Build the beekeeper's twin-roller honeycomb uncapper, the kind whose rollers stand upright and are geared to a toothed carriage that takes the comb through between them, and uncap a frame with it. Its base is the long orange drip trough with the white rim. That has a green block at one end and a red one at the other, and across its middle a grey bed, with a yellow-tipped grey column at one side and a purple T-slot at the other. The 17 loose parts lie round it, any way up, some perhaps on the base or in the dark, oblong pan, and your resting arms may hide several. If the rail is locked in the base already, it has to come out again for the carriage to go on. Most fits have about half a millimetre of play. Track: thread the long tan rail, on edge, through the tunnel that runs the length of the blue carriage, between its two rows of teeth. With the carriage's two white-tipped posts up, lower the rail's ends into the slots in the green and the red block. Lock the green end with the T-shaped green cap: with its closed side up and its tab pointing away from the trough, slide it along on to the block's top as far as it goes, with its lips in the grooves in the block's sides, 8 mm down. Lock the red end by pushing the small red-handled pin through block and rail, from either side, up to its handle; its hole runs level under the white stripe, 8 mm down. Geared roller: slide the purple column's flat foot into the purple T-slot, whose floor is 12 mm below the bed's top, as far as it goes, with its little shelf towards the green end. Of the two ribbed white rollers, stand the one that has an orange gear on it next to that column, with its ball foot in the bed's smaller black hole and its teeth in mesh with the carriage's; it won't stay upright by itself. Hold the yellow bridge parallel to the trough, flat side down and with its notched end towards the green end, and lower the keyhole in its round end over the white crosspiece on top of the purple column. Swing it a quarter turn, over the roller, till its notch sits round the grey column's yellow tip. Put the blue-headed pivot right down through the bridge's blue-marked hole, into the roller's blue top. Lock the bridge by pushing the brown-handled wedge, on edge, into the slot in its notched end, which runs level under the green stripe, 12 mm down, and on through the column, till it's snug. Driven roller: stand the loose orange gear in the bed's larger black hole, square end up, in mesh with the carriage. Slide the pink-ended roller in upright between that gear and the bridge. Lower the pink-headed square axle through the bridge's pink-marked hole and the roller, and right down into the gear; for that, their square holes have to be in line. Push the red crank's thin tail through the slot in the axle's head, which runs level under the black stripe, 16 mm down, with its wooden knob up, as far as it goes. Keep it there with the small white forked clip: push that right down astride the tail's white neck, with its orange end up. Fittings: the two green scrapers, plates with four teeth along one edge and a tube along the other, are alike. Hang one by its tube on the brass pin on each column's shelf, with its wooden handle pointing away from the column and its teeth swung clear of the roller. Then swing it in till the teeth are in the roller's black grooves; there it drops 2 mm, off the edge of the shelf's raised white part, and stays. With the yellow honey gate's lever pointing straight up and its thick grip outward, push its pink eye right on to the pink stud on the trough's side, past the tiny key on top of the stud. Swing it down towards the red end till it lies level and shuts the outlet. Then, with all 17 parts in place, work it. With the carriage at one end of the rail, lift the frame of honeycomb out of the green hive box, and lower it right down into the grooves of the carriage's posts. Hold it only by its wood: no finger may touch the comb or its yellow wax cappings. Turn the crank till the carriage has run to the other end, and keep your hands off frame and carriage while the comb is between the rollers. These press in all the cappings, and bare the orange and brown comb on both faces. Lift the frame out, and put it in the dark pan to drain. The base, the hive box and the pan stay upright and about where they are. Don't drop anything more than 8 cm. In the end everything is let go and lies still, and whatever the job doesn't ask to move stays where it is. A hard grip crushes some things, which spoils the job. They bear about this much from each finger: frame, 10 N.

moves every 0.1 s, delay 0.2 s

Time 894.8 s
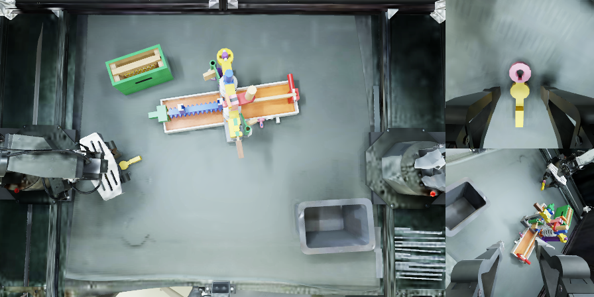C586 R570592245431572500441444559040 L432673253502600498541497409047

L501499500500500499460
L501500500500500500468
L500500500500500500479
L500500500500500500479
